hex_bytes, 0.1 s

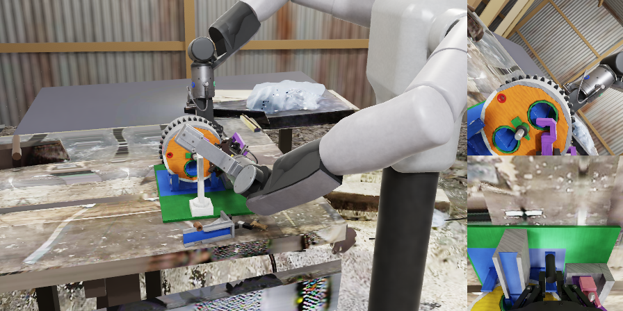R -70 474 1261, 5 97 -24, 98 0 20, 14. L -41 423 1127, -34 9 94, 55 -79 28, 17. Camera 531, 0 36 93, 100 0 0

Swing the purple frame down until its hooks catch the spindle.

800800800800800800FFF7FC7E08077FB7F97A1C85
